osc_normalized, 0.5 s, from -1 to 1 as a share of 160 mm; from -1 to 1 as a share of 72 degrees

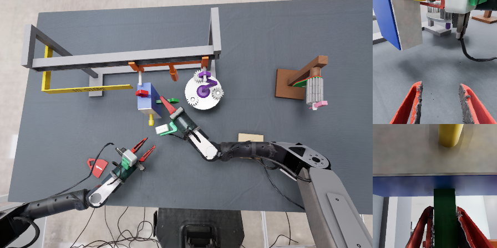R 473 100 148, 76 65 1, 0 -2 100, 18. L 326 177 75, 73 -64 -24, -67 -74 -2, 36. Camera 304 -8 717, 15 7 -99, -2 -100 -7

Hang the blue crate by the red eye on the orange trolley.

[0.038, -0.006, 0.008, 0.000, 0.000, 0.000, 0.94, 0.000, 0.000, 0.000, 0.000, 0.000, 0.000, 0.27]
